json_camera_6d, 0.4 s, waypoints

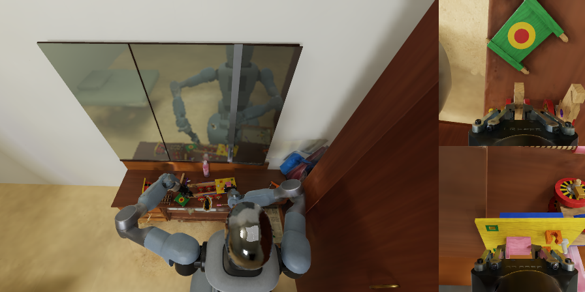R 70 306 1380, -11 -15 98, -99 10 -9, 40. L -206 384 1354, 49 52 70, -13 -75 65, 14. Camera 1340, 0 -66 -75
{"right": {"position": [0.070, 0.306, 1.380], "rotation": [0.083, 0.984, 0.157, -0.991, 0.099, -0.092], "gripper": 0.040}, "left": {"position": [-0.206, 0.384, 1.354], "rotation": [-0.859, 0.414, 0.300, -0.133, -0.747, 0.651], "gripper": 0.014}}

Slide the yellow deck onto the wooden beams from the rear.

{"right": {"position": [0.065, 0.311, 1.385], "rotation": [0.089, 0.982, 0.165, -0.991, 0.104, -0.086], "gripper": 0.000}, "left": {"position": [-0.206, 0.384, 1.354], "rotation": [-0.859, 0.415, 0.299, -0.133, -0.746, 0.652], "gripper": 0.000}}
